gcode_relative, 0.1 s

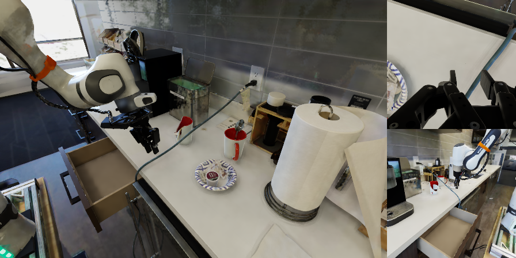R 466 -59 299, 12 -30 -95, -27 91 -32, 38. Camera 244 -578 749, 53 65 -55, 77 -63 0

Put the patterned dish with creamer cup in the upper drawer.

G91 G1 X9.4 Y-9.6 Z0.5 A-0.3 B-0.1 C0.4 S37.8
